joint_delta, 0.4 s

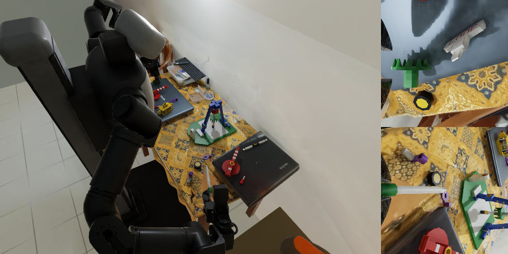R joints 55 -40 -40 -105 -24 -14 78, 196 -378 106, 30 76 -57, 92 -38 -2, 16. L joints 5 101 -23 -128 -69 -43 -58, 294 479 92, 25 43 -87, 20 85 48, 33. Camera -62 -707 959, 30 60 -74, 89 -45 0

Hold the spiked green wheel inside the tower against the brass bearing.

R500500500500500500500484 L505490498509481504507494
